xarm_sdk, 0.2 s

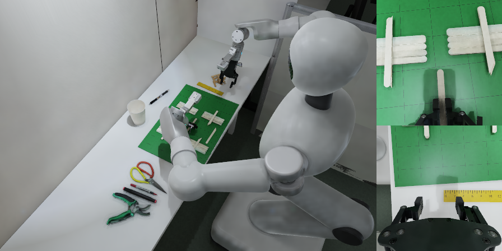R 432 -292 87, 0 34 -94, 100 -1 0, 49. L 475 -8 16, 2 -58 -82, -100 -3 -1, 8. Camera 35 721 1131, 32 -51 -80, -85 -53 0
right.set_servo_cartesian([431.8, -291.9, 87.3, 179.9, -20.1, 89.7])
right.set_gripper_position(583)
left.set_servo_cartesian([474.5, -8.0, 15.8, -179.4, -35.4, -88.9])
left.set_gripper_position(97)

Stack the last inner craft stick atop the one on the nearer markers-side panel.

right.set_gripper_position(600)
left.set_servo_cartesian([472.8, -6.4, 13.1, -180.1, -35.2, -88.5])
left.set_gripper_position(28)
